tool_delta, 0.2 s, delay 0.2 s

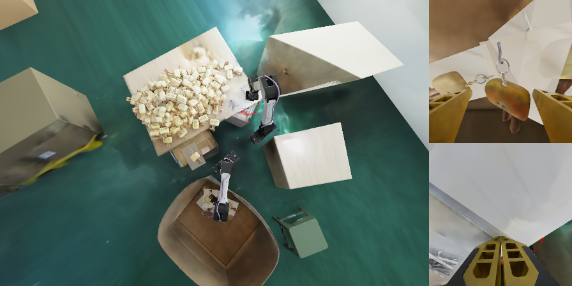R 287 1422 511, 1 100 -2, 99 -1 -13, 0. L 32 1683 -371, 0 100 1, -78 0 62, 94. Camera 1439, 0 99 11, 100 0 0

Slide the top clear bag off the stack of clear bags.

L496503501499498500501
